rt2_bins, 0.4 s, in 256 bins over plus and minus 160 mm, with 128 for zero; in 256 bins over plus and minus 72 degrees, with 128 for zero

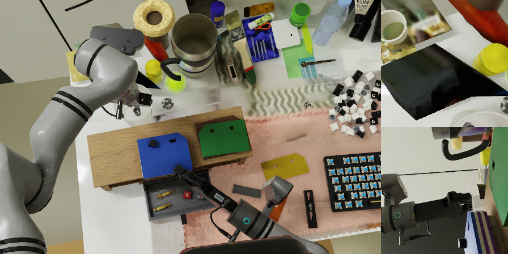R 275 37 112, 67 74 5, 1 6 -100, 20. L 449 120 88, 14 -3 -99, -24 -97 0, 13. Camera 126 36 989, 27 -4 -96, -14 -99 0

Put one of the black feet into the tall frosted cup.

0 128 128 128 128 128 128 255 128 128 128 127 128 128 150
